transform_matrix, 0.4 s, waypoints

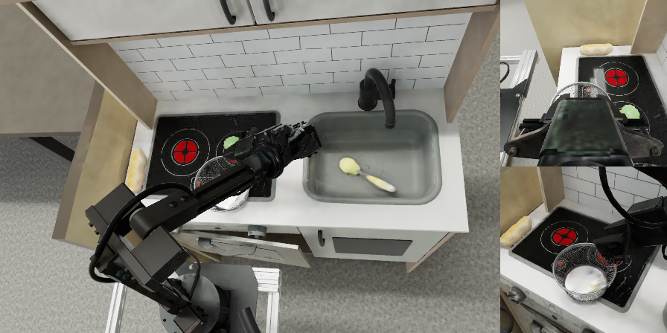R 225 -63 134, 1 83 -56, 100 -3 -4, 30. Camera -9 -250 737, 35 23 -91, 6 -97 -23
matrix: 0.050 0.999 0.005 0.225 0.559 -0.033 0.828 -0.063 0.827 -0.039 -0.560 0.134; gripper: 0.030

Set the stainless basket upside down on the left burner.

matrix: 0.162 0.979 0.126 0.192 0.748 -0.205 0.631 -0.033 0.643 -0.008 -0.765 0.121; gripper: 0.028
